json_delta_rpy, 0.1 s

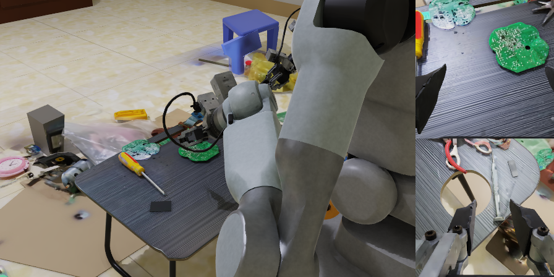R 513 -258 80, 47 51 -72, 75 -66 1, 33. L 412 109 104, 73 -21 -65, -27 -96 1, 92. Camera -274 767 658, 61 -62 -50, -71 -70 0

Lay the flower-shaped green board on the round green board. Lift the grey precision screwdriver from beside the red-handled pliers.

{"right": {"position": {"x": 7.8, "y": 1.6, "z": -2.9}, "rotation": {"roll": -0.2, "pitch": 0.5, "yaw": 0.9}}, "left": {"position": {"x": 7.7, "y": -13.9, "z": -3.6}, "rotation": {"roll": 0.1, "pitch": 0.1, "yaw": -0.1}}}
